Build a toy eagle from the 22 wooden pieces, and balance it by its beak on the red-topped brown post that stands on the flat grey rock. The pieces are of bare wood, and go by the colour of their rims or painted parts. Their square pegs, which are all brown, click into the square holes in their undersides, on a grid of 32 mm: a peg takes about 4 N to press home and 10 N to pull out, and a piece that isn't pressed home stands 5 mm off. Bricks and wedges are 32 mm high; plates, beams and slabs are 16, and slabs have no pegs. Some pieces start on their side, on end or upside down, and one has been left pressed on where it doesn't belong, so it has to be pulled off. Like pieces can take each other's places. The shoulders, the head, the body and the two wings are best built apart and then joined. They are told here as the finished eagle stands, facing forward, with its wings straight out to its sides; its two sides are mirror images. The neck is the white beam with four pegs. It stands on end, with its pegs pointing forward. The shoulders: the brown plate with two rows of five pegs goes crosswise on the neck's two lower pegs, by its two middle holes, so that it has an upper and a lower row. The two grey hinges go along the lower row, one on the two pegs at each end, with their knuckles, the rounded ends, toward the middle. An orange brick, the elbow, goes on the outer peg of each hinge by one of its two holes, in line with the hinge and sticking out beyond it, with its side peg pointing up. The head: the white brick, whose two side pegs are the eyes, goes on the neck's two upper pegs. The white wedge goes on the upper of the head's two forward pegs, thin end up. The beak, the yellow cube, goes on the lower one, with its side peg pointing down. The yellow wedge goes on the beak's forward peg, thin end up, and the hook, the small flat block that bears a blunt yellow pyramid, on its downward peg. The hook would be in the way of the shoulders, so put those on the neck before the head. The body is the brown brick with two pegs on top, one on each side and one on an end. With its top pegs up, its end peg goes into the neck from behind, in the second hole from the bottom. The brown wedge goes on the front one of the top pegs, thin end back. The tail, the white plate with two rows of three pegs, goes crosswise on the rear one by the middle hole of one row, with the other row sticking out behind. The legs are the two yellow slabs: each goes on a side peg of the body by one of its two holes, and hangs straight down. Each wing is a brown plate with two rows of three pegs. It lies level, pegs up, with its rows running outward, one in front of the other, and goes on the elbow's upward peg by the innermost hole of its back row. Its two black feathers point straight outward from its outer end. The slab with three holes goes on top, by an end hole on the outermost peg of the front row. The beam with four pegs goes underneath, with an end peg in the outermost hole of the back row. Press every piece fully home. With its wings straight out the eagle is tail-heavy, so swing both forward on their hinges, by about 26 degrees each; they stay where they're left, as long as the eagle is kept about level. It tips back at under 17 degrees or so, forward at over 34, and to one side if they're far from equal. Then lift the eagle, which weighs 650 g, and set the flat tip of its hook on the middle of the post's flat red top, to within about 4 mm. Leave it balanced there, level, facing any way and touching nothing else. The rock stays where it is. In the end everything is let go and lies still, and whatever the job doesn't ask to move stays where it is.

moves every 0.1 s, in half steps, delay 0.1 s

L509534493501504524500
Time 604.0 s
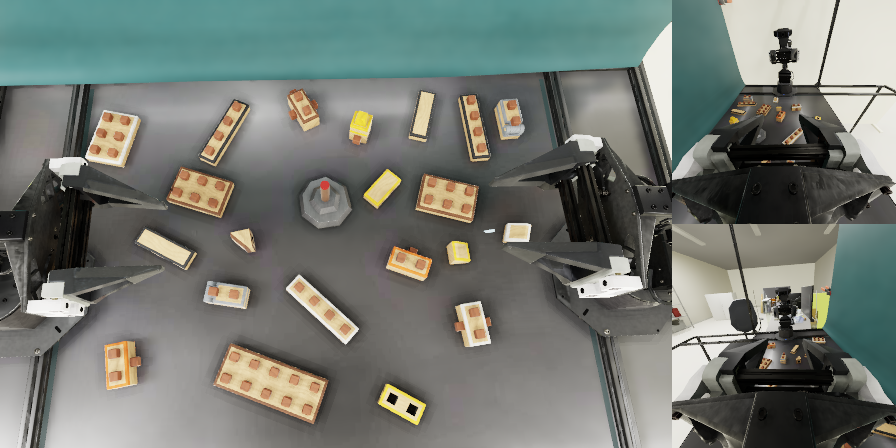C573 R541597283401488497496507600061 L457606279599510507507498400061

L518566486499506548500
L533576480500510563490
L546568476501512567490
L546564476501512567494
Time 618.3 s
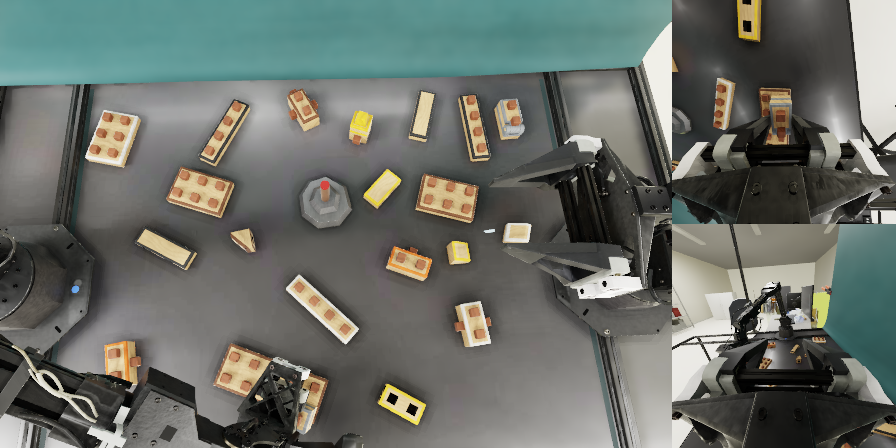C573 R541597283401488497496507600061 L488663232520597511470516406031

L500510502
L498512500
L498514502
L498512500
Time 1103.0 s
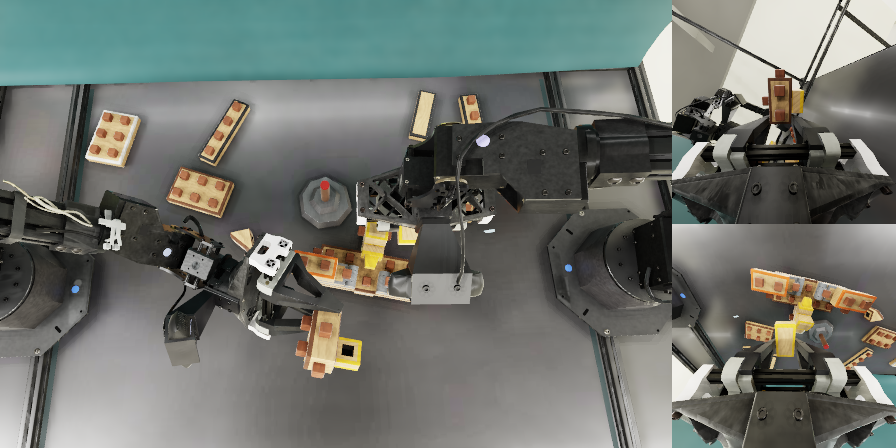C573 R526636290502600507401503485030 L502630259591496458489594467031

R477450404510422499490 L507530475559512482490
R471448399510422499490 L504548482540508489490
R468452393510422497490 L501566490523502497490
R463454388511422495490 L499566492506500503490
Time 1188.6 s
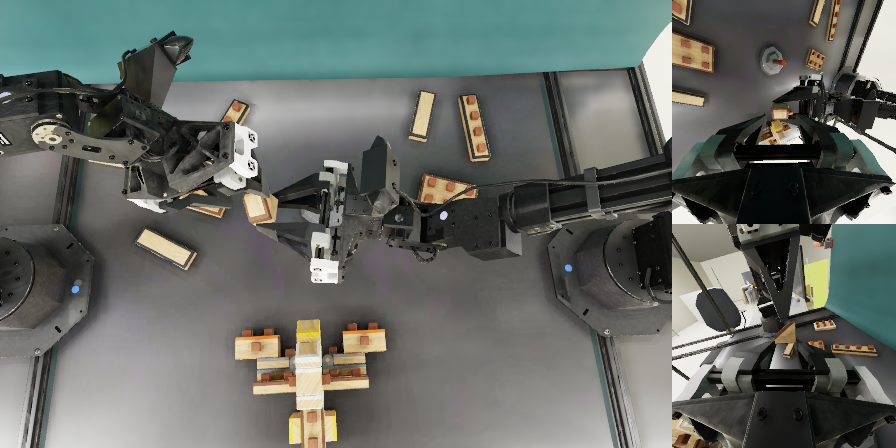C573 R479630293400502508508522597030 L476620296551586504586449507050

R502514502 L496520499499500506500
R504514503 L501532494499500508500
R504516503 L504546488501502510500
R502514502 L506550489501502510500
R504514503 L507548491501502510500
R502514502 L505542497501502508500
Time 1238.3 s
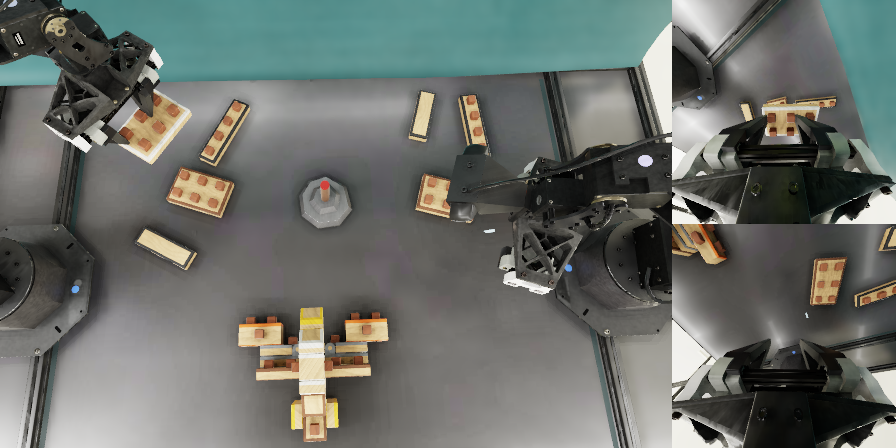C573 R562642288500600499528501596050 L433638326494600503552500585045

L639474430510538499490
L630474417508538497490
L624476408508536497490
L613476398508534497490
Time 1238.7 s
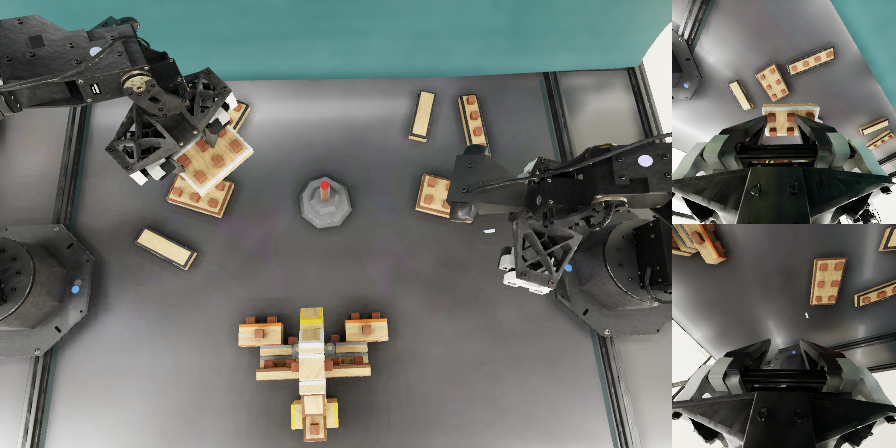C573 R562642288500600499528501596050 L455636314494599509571498570045

L606476389509534495490
L595480378507534495490
L588480373507532495490
L577480365507532493490
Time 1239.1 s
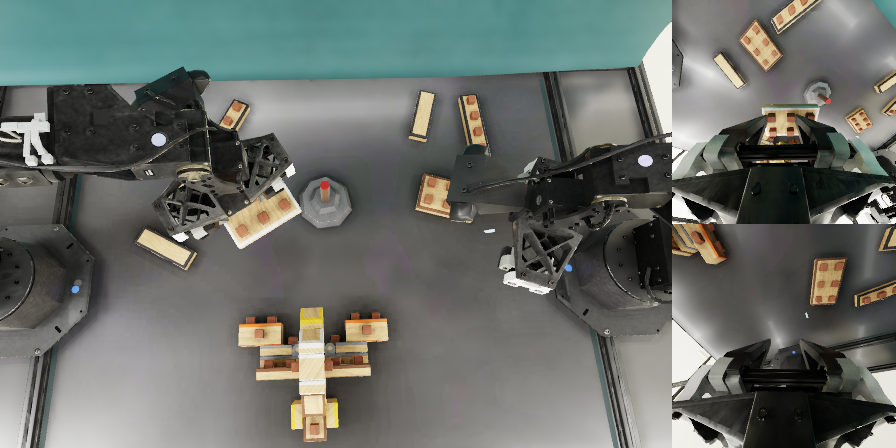C573 R562642288500600499528501596050 L474634292497599514585495552045

L568478360505532493490
L556480356505532493490
L548480353505530493490
L537482350503528490490
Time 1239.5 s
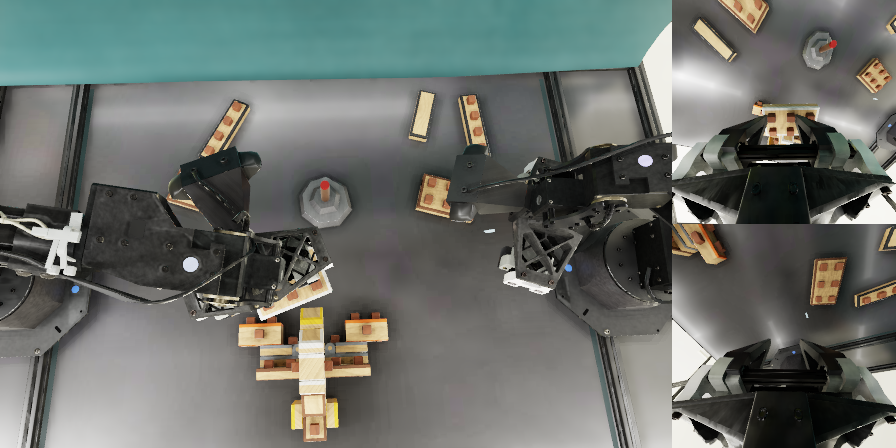C573 R562642288500600499528501596050 L484634268501598518593492535045

L527482346503530490490
L515482345503528490490
L507482346503528490490
L498486352501526490490
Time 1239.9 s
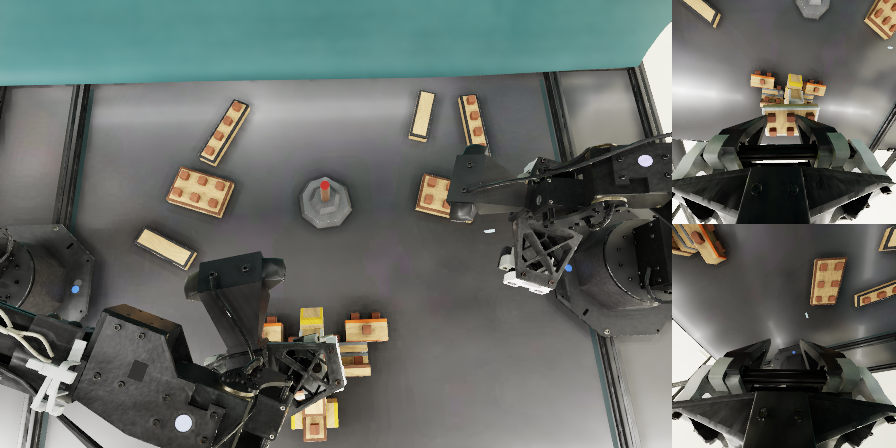C573 R562642288500600499528501596050 L487634246507598519597490520045

L491494359501524490490
L503516402499516492490
L518534440499510492490
L525536479497502494490
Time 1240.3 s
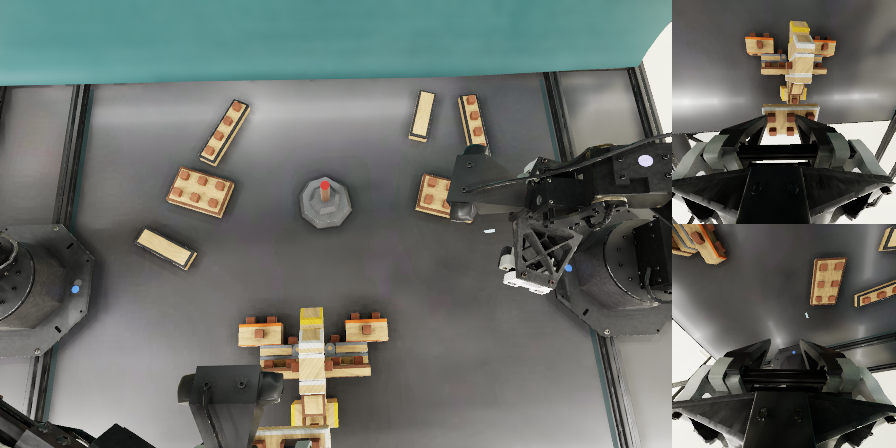C573 R562642288500600499528501596050 L485639225511597520599488506045

L523530497497500494490
L514522502
L511518510
L507508507
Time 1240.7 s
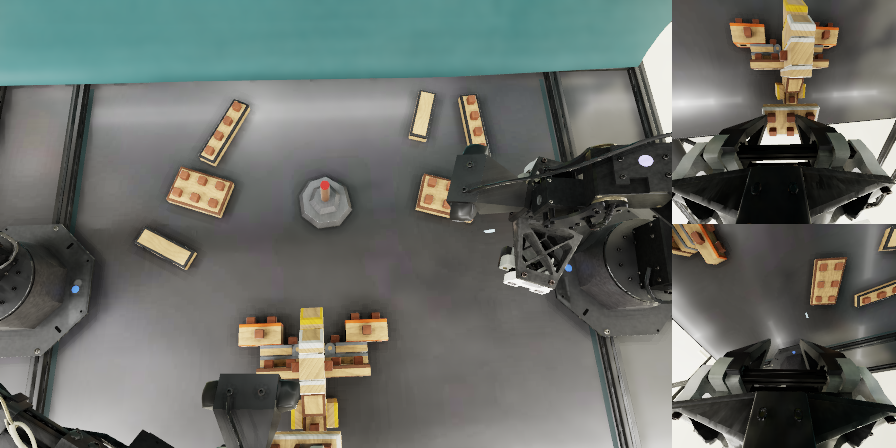C573 R562642288500600499528501596050 L488646223513597519599486505045

L505502507
L504496503
L504494503
L502492500
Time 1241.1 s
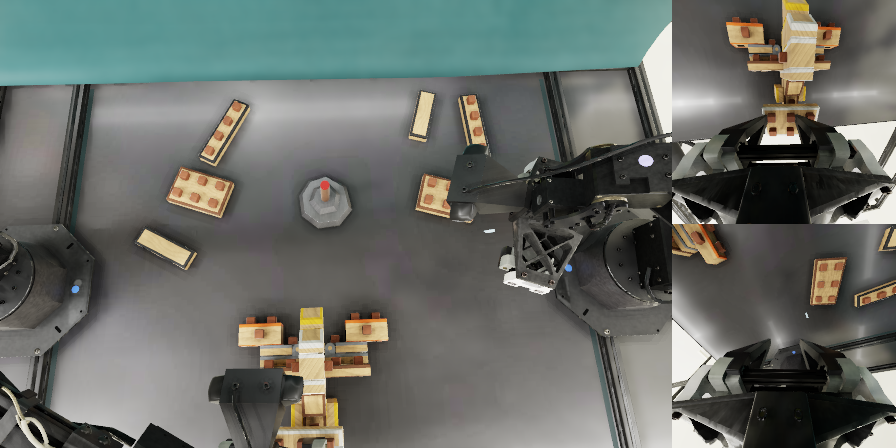C573 R562642288500600499528501596050 L489648224513597519599486505045

L502488502
L502488500
L502490500
L502490500
L502490500
L502488500
L502492500
L502490498
L502490500
L504488503
L502490498
L502490498
L502488500
L502490498
L502492500
L502488498
L502490498
L502490498
L502490500
L502488498
L502492500
L501490496
L502496498
L504502503
L504506503
L504512503
L505514505
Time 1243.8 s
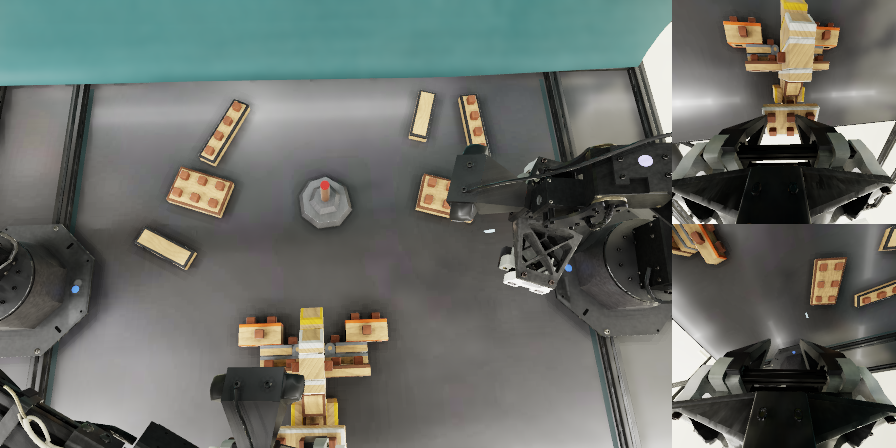C573 R562642288500600499528501596050 L490649225514597518599485505045

L503512505
L499516504
L499516504
L499514504
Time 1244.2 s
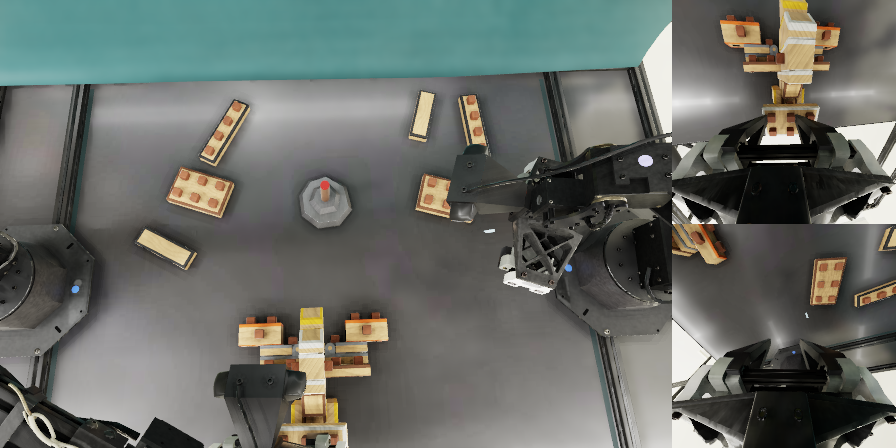C573 R561642288500600499528501596050 L490650225515597518599484506045

L500514502
L501512504
L500512502
L502510500
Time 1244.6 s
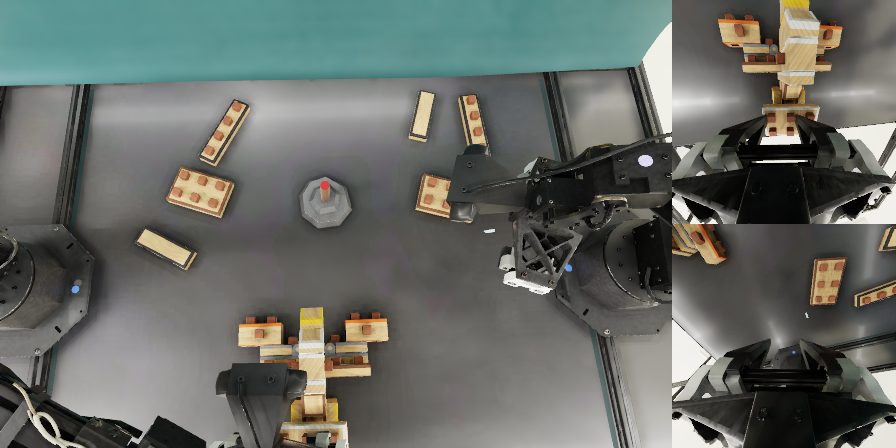C573 R561642288500600499528501596050 L490652225515597518599484506045

L500512502
L500512502
L498512502
L500508500
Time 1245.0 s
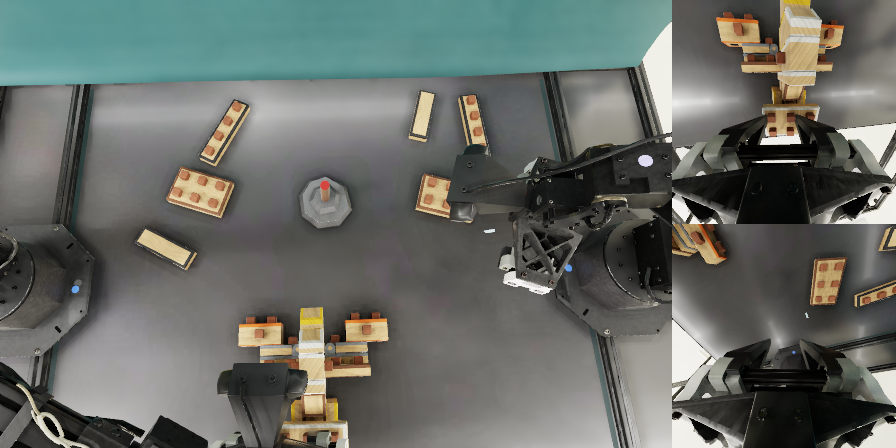C573 R561642288500600499528501596050 L490653225515597518599484506045

L500510500
L500512502
L497512504
L498512502
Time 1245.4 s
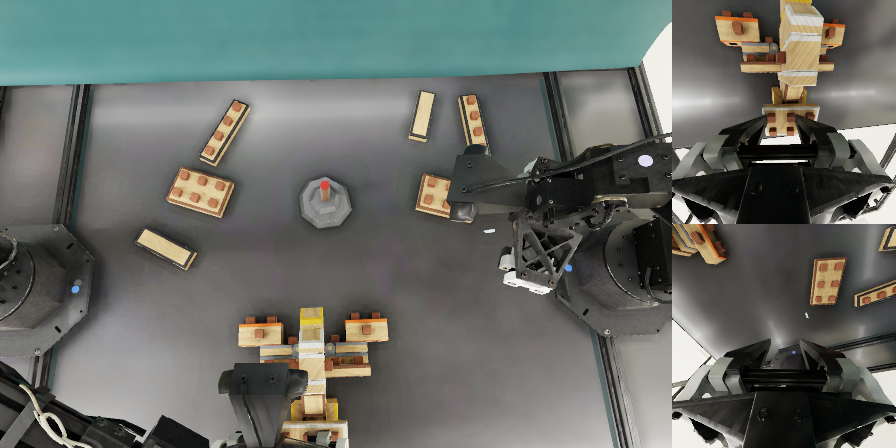C573 R561642288500600499528501596050 L490654225515597518599484506045

L498508500
L498510502
L500500500
L500500500
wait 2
L503502506
L504504517502498500490
L505504521
L505504523
L506504527
L508502527
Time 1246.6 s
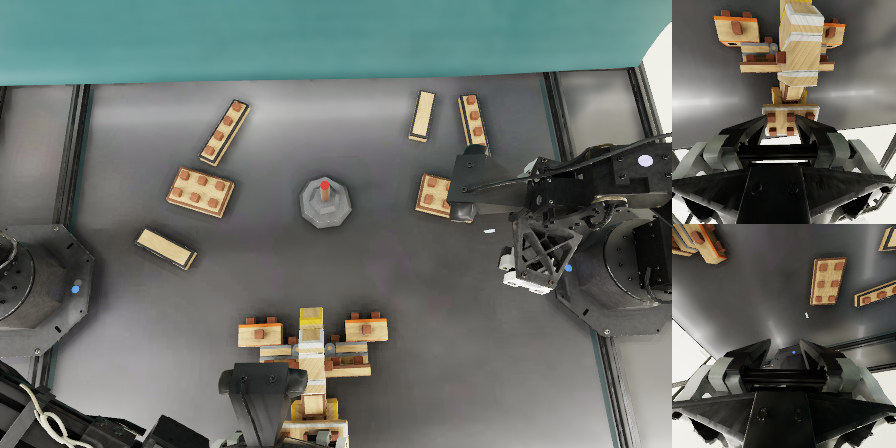C573 R561642288500600499528501596050 L490654225515597518598484505045

L513502526
L513502524
L517496525
L517498523
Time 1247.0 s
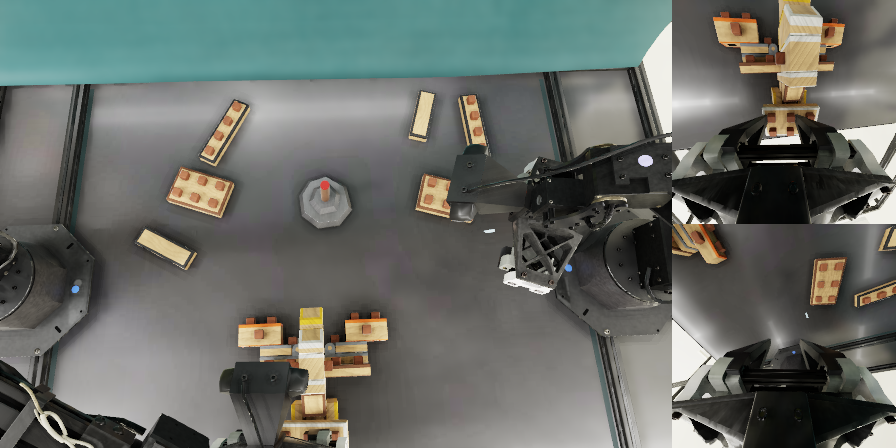C573 R561642288500600499528501596050 L491654226515597518599484505045

L516502516
L514500514498498500490
L510504514494500503490
L511504512491500507490
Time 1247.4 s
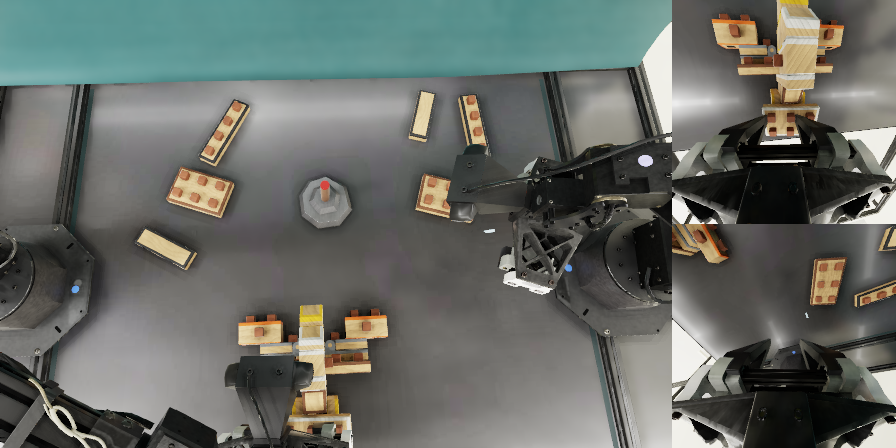C573 R561642288500600499528501596050 L492654227514598517599485506045

L511502512488500511490
L512500514486500512490
L510502514486500512490
L512502514486498512490
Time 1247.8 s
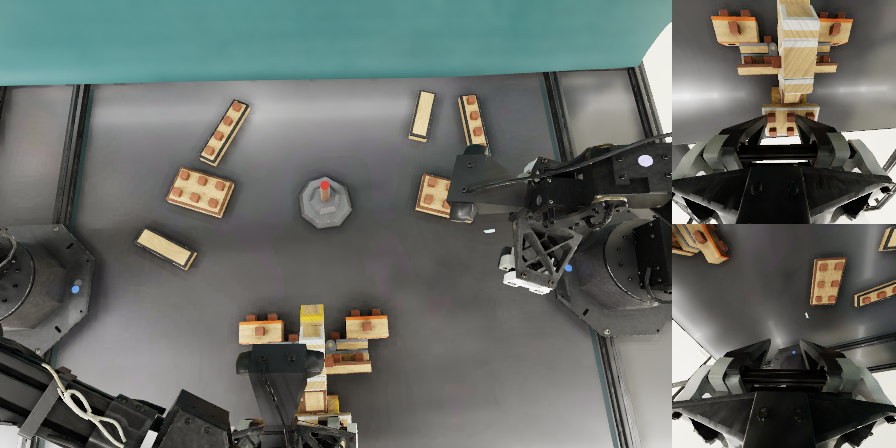C573 R561642288500600499528501596050 L492654228508599511599492506045

L513500510486498510490
L511500510488498511490
L509498505489498507490
L506502503491500507490
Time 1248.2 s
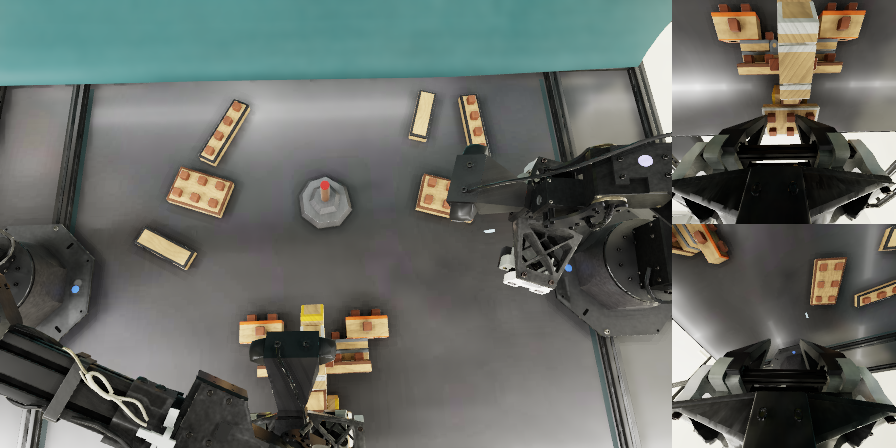C573 R561642288500600499528501596050 L492655228501600503600499506045

L504504499495500503490
L502502498
L503502496
L504502499
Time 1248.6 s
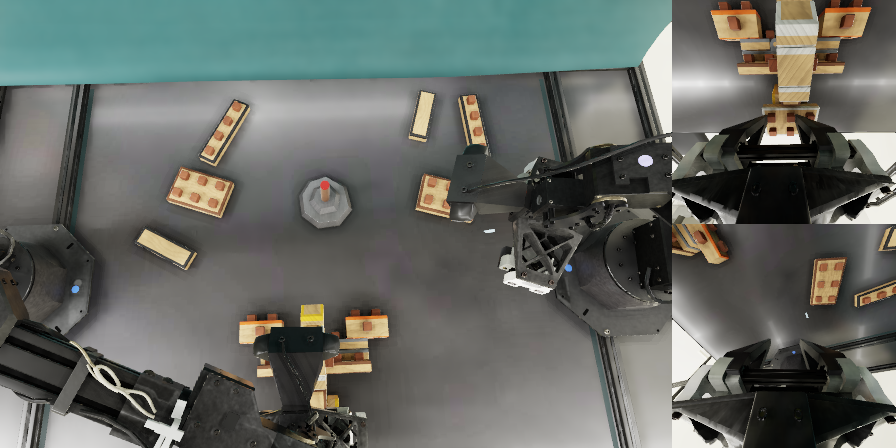C573 R561642288500600499528501596050 L492655228499600501600501506045

L502504498
L503504496
L500500500
L500500500
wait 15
L500502500
L498508500
L498512500502500502490
L496516499
L498514500
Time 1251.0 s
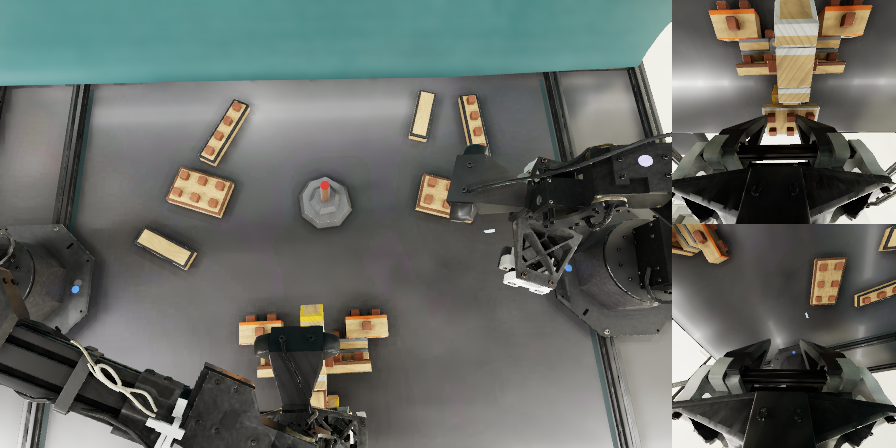C573 R561642288500600499528501596050 L492655228499600500600501506045

L494520497503500505490
L492526499503500505490
L492526499505502505490
L494520499500502502490
L492520501498500502490
L492524501502500502490
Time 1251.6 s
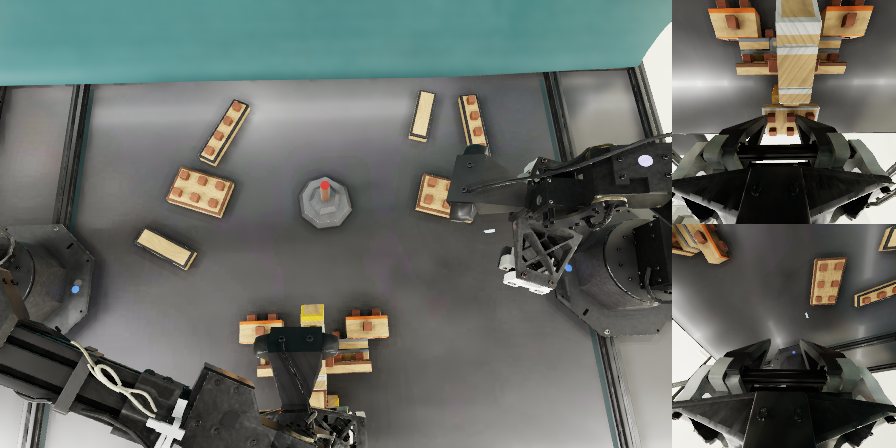C573 R561642288500600499528501596050 L492656228500600500600500506045

L490530497506500501490
L490530499511500506490
L490534497514502514490
L492530499508502517490
